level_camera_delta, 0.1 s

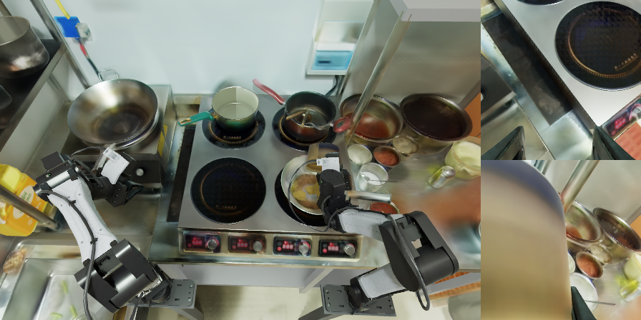R 332 776 510, 44 23 87, 82 -49 -28, 10. L -311 676 389, 44 71 55, 79 -1 -61, 47. Camera 1083, -1 82 57, 100 1 0

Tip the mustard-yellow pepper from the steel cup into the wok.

R492471502527498504490 L500500500500500500499
